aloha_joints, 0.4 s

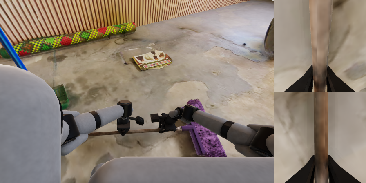R joints -18 27 -45 -76 -22 13 -58, 444 -78 45, -11 39 -91, 99 7 -9, 18. L joints -26 20 -57 -71 -36 43 -73, 428 137 48, -27 8 -96, -96 -9 26, 19. Torso joints 38. Base. Camera 64 60 758, 70 0 -72, 0 -100 0
[-0.457, 0.356, -1.000, -1.242, -0.633, 0.747, -1.278, 0.21, -0.315, 0.478, -0.794, -1.326, -0.391, 0.235, -1.019, 0.20, 0.038, 0.000, 0.000, 0.000]

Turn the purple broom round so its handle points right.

[-0.622, 0.338, -1.177, -1.441, -0.664, 1.014, -1.369, 0.00, -0.313, 0.742, -0.749, -1.582, -0.218, 0.181, -0.948, 0.00, 0.038, 0.000, 0.000, -0.001]
